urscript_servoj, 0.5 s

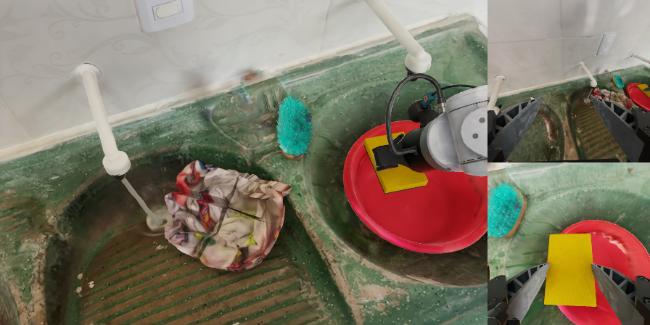R joints 3 -2 -22 -117 128 33 -48, 389 -355 51, 39 -5 -92, -19 -98 -2, 64. L joints 3 26 -28 -137 -117 51 10, 357 288 335, 78 -25 -58, -29 -96 2, 83. Camera 114 36 729, 47 -19 -86, -37 -93 0
servoj([0.0607, -0.0348, -0.3888, -2.0451, 2.2382, 0.5781, -0.8347]) # right
rq_move(58) # right
servoj([0.0546, 0.4602, -0.4967, -2.3826, -2.0497, 0.8932, 0.1760]) # left
rq_move(0) # left

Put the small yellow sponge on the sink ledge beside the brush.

servoj([0.0984, -0.4279, -0.3222, -1.9357, 2.4490, 0.4848, -0.9953]) # right
rq_move(76) # right
